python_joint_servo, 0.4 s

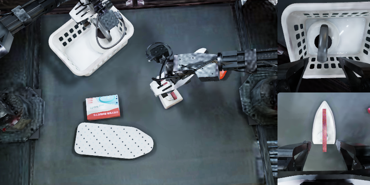R joints -8 6 16 0 66 56, 44 -101 99, 0 0 -100, 45 -89 0, 52. L joints 42 17 -8 1 81 92, 294 141 152, 1 2 -100, -61 79 1, 62. Camera -170 14 927, 24 0 -97, -6 -100 -1
right.servo_j([-0.137, 0.110, 0.282, 0.004, 1.160, 0.979])
right.gripper.move(0.052)
left.servo_j([0.729, 0.298, -0.136, 0.013, 1.409, 1.606])
left.gripper.move(0.062)

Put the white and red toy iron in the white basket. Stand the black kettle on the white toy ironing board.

right.gripper.move(0.050)
left.servo_j([0.738, 0.306, -0.152, -0.001, 1.417, 1.636])
